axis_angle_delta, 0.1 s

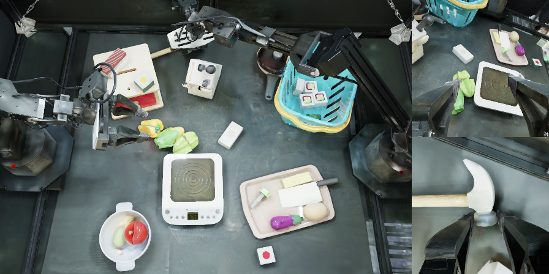R 348 72 13, 27 24 -93, 39 -91 -12, 26. L 21 155 181, 5 -93 -38, -93 -18 32, 60. Camera -287 18 895, 37 0 -93, 2 -100 1

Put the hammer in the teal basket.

right position: -0.2 0.0 1.9; rotation: 0.22 -0.61 -0.77 3.3; gripper: 0.0
left position: 0.0 0.0 0.0
